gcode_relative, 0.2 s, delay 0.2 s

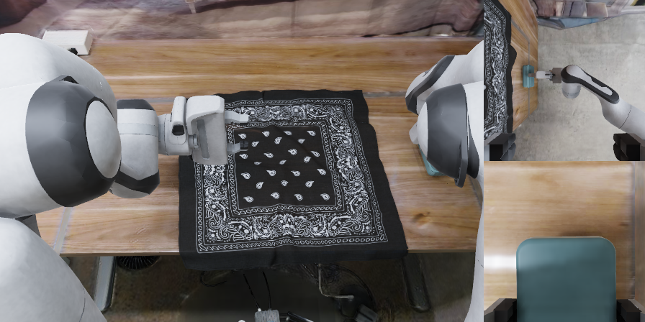R 554 -447 51, -1 1 -100, 0 -100 -1, 75. L 482 71 224, -1 -100 0, 0 0 100, 77. Camera 2 86 881, 53 -1 -85, -2 -100 0

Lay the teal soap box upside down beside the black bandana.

T1 G91 G1 X0.0 Y0.0 Z0.0 A0.0 B0.0 C0.0 S78.0
T2 G91 G1 X0.0 Y0.0 Z0.0 A0.0 B0.0 C0.0 S78.0
